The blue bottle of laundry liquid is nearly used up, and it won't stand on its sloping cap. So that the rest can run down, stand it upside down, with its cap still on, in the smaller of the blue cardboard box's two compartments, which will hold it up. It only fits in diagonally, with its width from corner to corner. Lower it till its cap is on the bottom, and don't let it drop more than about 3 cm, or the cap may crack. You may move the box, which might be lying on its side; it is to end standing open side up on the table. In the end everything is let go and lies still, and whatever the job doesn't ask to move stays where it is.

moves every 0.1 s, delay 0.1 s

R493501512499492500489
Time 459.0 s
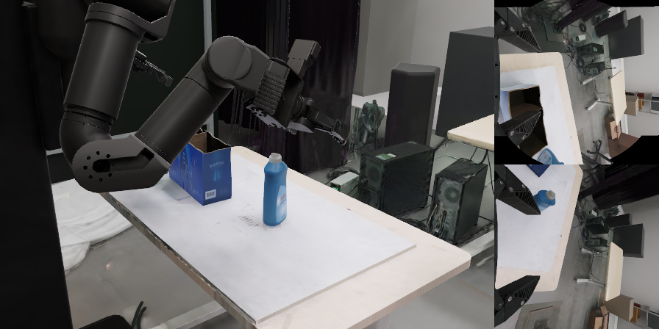C522 R548595509549558565580499440108e449583437 L449597642576558530537499407108e357586563

R486503525497485501489
R480508535496479501475
R477510541496475501480
R475516544495473501476
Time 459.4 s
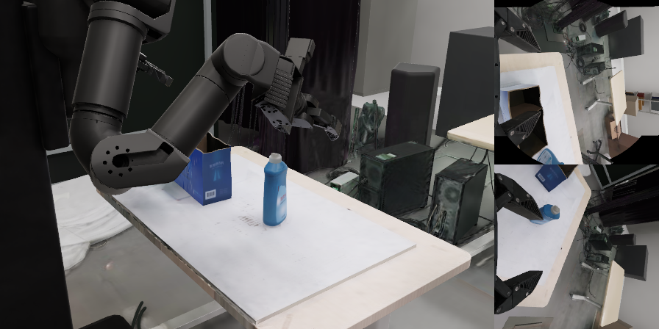C522 R542597520532561572592498460090e457580432 L449597642576558530537499407108e357586563

R474520546494472501484
R474525544494473501490
R476526542495474501500
R479526536496478501500
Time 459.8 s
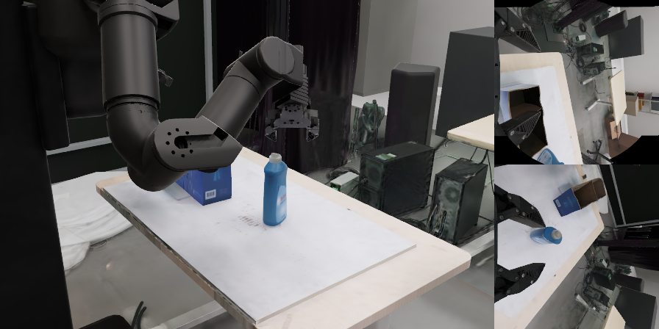C522 R531605538502567574600498499071e475575429 L449597642576558530537499407108e357586563

R483524531496481501500
R489518522497487501500
R495511514498492500500
R497505507499496500500
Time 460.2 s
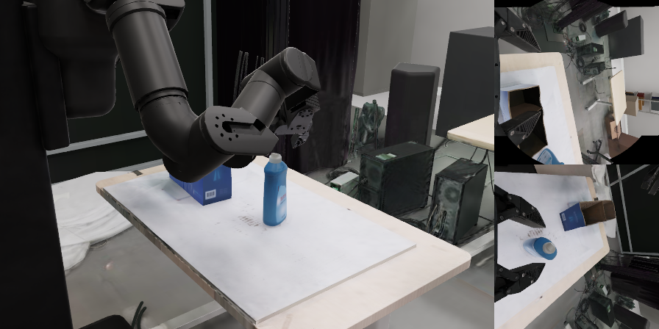C522 R524614549484570569598500522070e487573434 L449597642576558530537499407108e357586563

R499502502
hold
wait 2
R498512507
R495524514
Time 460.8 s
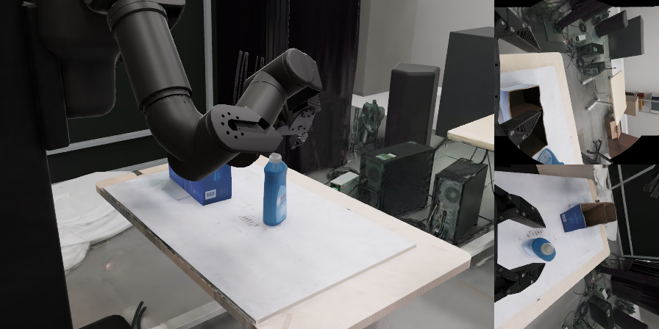C522 R524615551483571569597500524070e489573436 L449597642576558530537499407108e357586563

R492526519500499500500
R493523520
R495515515500500500476
R496508510500500500476
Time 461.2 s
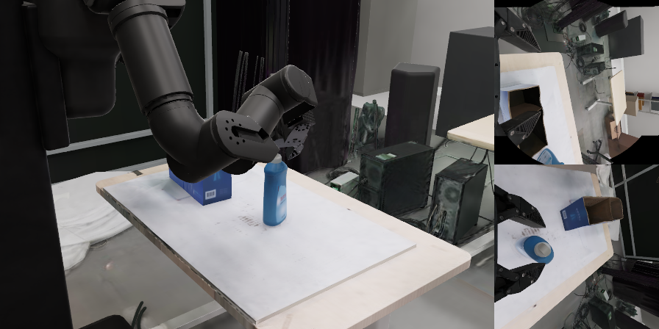C522 R522624557483571568597499525070e488576440 L449597642576558530537499407108e357586563

R499503505501500500460
R499500502501500500464
R500500501500500501474
R499501500500500501486
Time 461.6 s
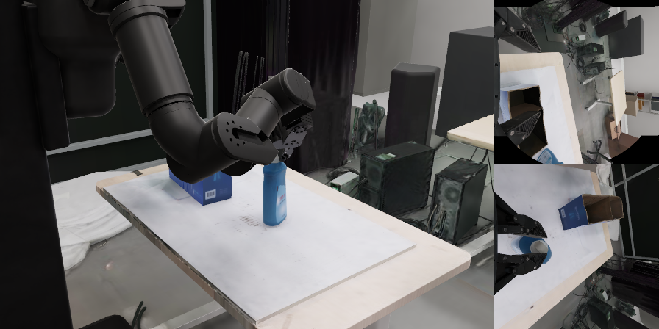C522 R522626559483571569597499525031e488577442 L449597642576558530537499407108e357586563

R499501500500500501486
R498502500500500501486
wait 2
R499499499
R499497499
R499480499
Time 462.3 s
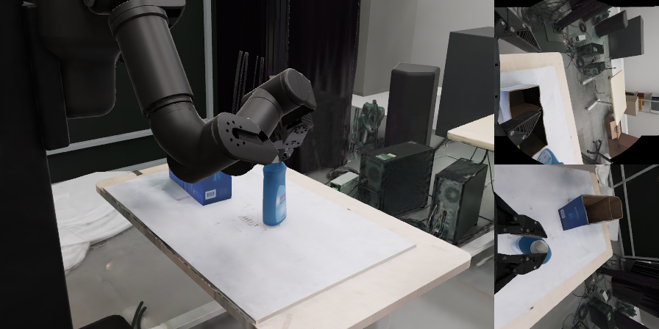C522 R521626559483571569597500525031e488577442 L449597642576558530537499407108e357586563

R500463500
R505458503
R505464503
R504479502
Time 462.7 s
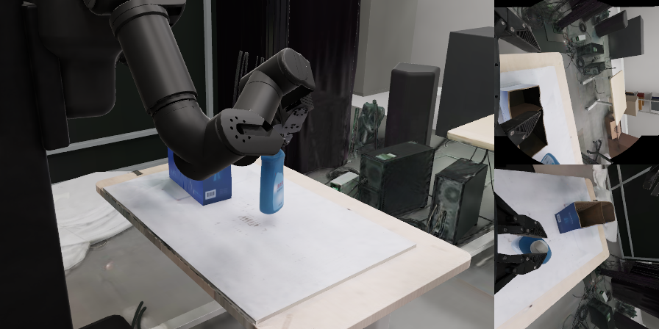C522 R520617558481571568597501525031e490576442 L449597642576558530537499407108e357586563

R504490502
R502496501
R502496501
R502496501
R502497501
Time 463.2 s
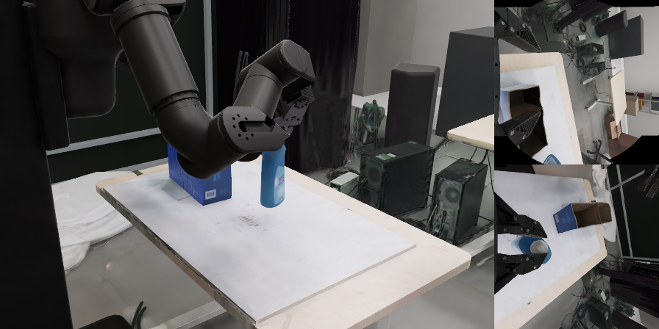C522 R521612559482571568597501525031e492575442 L449597642576558530537499407108e357586563

R501498501
hold
hold
hold
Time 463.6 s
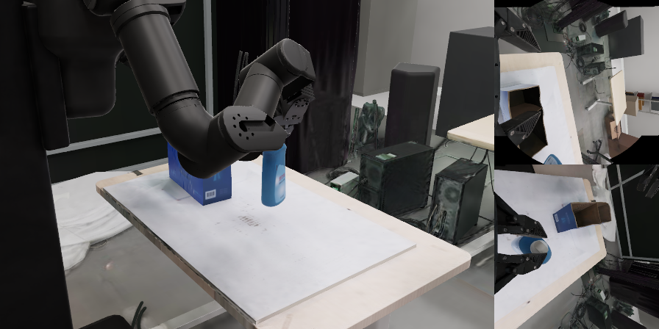C522 R521612559482571569597500525031e492575442 L449597642576558530537499407108e357585563

hold
R499486503504499501490 L508490493504506499500
R498472505509497502490 L515480487508511499500
R496462507514495503490 L521473480512515498500
R495459507515495504490 L524470477514518497500
R496455508517495505490 L526470474515519497500e481488515
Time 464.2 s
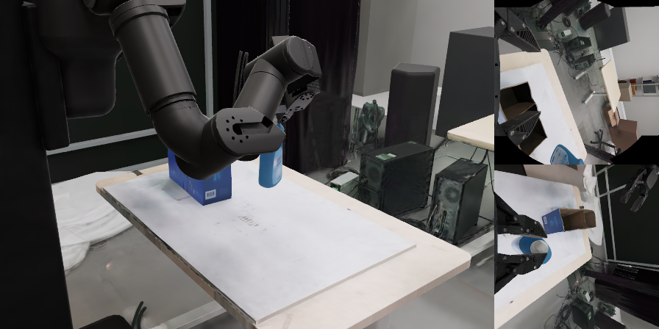C522 R520599562476559577595498531031e490576442 L456587636582552524521511403108e353584566

R496450510519494505490 L527470473516520496500e483488518
R496449510521494506490 L528472472518520495500
R495448511522493506490 L528475473518519495500
R496448511523493507490 L528478473518518494500
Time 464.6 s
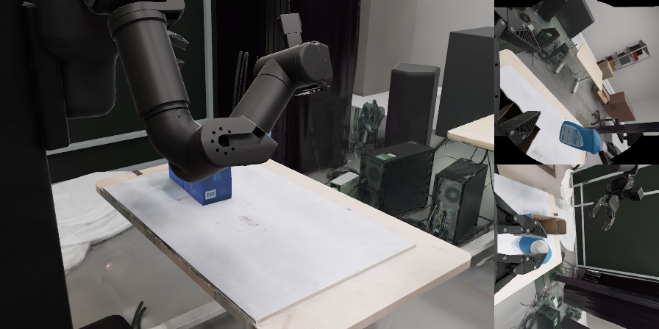C522 R516577566464533587591495540031e487580446 L468574625590542511495536407108e348580572

R496447512524493507490 L529478474518517493500
R496450513524493507490 L528482474518516492500
R495452513523492506490 L528483475518515491500
R495460511521493506490 L524489478516513493500
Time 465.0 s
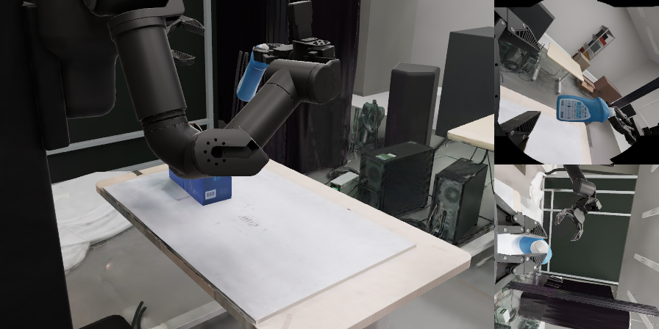C522 R514556570452498588587488548031e484584456 L480565614595530498480561424108e347577579

R495466510519494505490 L521490481514511493500
R496478508513495504490e505499512 L515493487509507495500
R497486506508497503490e509496501 L510497492506504497500
R498497503 L505498496503502498500
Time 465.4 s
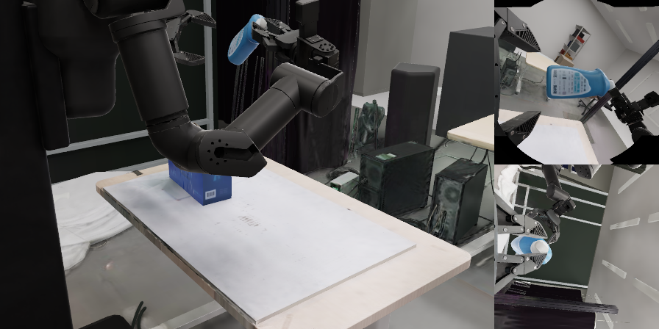C522 R512543573446475581584482551031e484586466 L487561607597522490476575439108e349577585

R498500502 L502500499
hold
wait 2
L514500500500501499500
L528501501
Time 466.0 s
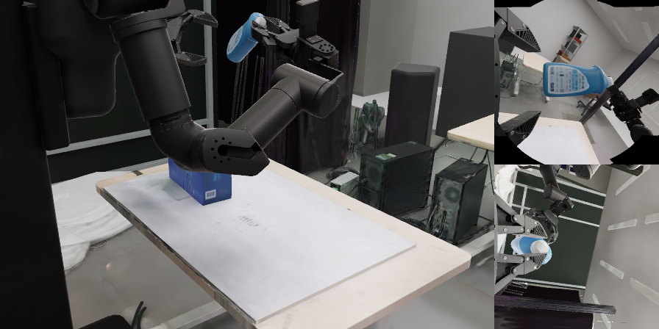C522 R512542574446474580584481551031e485585465 L488561606597522489476576440108e349577586

L534503499500501499500
L536503496
L530504496
L523503496
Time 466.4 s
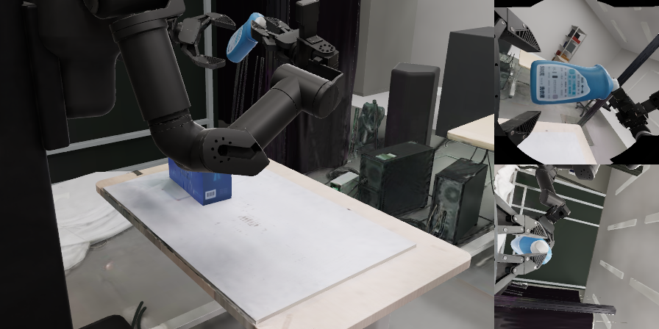C522 R512542574446474580584482551031e485585465 L502563606597521488477577440108e361580593

L513502498500501500460
L506500499500501500460
L502500500500500500460
L500499500500500500472
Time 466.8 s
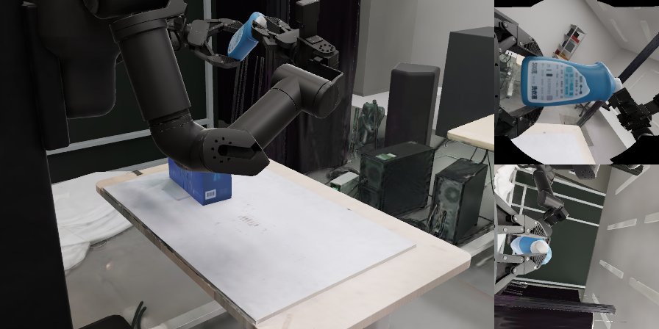C522 R512542574446474580584482551031e485585465 L507564605597521487476577440087e366581595

L500499500500500500472
L500499500500500500472
hold
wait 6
R500500500500500500526
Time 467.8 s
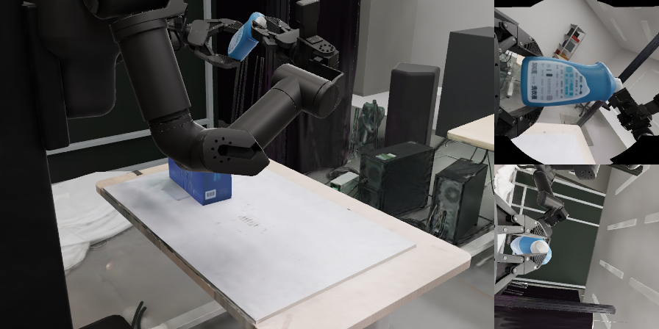C522 R512542574446474580584482551031e485585465 L507564605597521487476576440087e366581595

R500500500500500500526
R501500500500500500521
R502500500500501500508
R502500500
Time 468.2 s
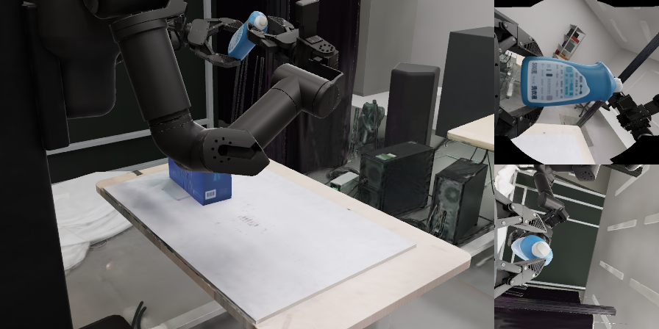C522 R511542574445474579584482552054e485585465 L507563605597520487476577440087e366581595

hold
hold
hold
R502501498500500500514
R504501496500500500514
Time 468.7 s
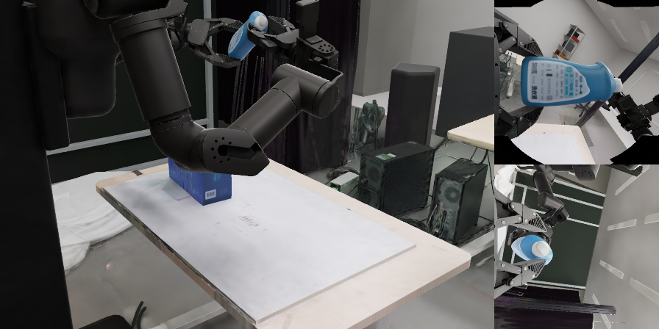C522 R512542574446474580584482551055e485585465 L507563605597520487476577440087e366581595

R511505485500500500511
R517508475e507494481 L499501500501500499490
R526513465e507493477 L495500502507502499490
R530517458 L492501504512504499490
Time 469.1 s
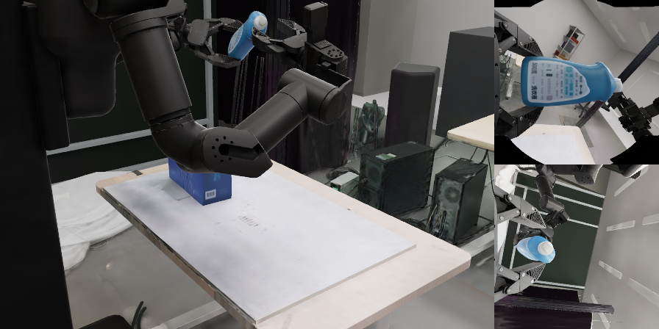C522 R516544566445473579583481552069e486584461 L507563605597520487476578442087e365580595

R531515460 L487500508518505497490
R528513463 L484501510523507496490
R519509474 L481503511527508497490
R513506484 L479504513528508497490
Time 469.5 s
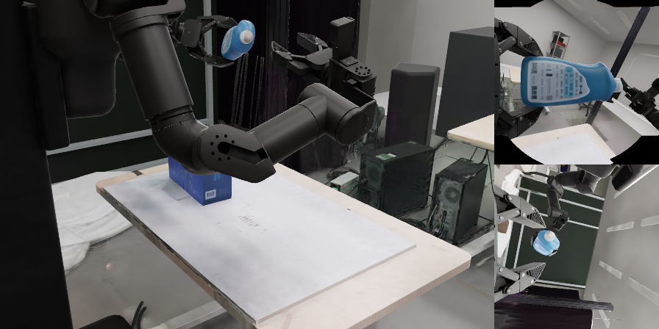C522 R527550551445474579583481552069e488582455 L501563608597519484477592469087e359574601

R506502493 L478505512528509496490
R503500497e505494490 L478506513529509496490
Re506494489 L479507513529508496490
R499503500 L479506513529508496490
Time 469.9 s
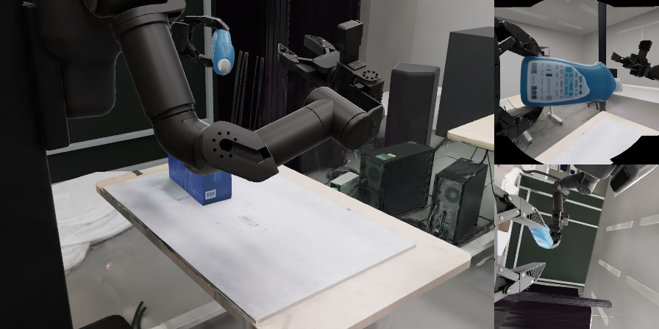C522 R530550548446473580584481551069e490581453 L493564611596520480481598508087e352565607

R499502501 L478507512529509496490
L478508512529509496490
L479509512528508497490
Re504495493 L479509511528508497490
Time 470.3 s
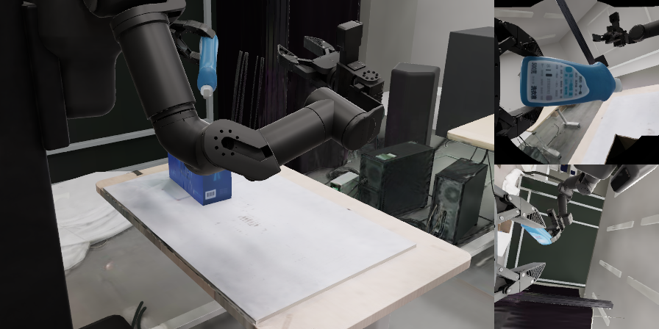C522 R530550548446474580584481551069e490580451 L485567616595523477492585551087e347559610

Re505495492 L480509509527509496490
R500502500 L480509509526509496490
L481510508525508496490
L481511508524508496490
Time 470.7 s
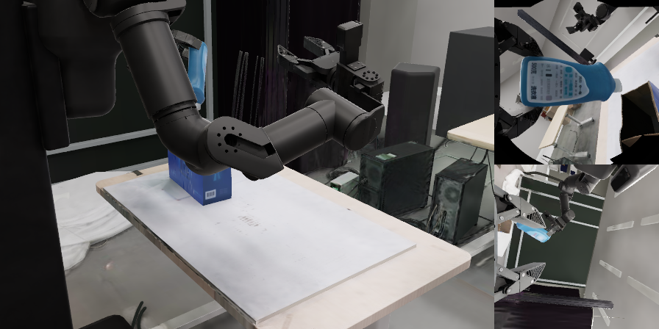C522 R530551548445474580584482551069e491579450 L475572621593528476506553584087e342557606

L481513507524508497490
L481513507524507497490
Re504495493 L483513506522507497490
Re504495493 L484513505519506497490
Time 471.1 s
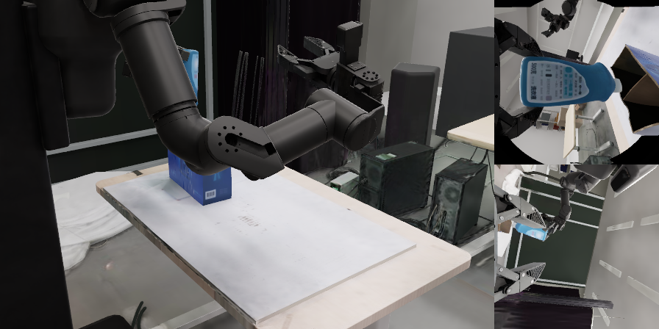C522 R530550548446473580584481551069e491579449 L468576625592532476519518597087e337556601

R499502500 L489510503513504498490
L492508502508503499490
L496504501504502500490
L498503500
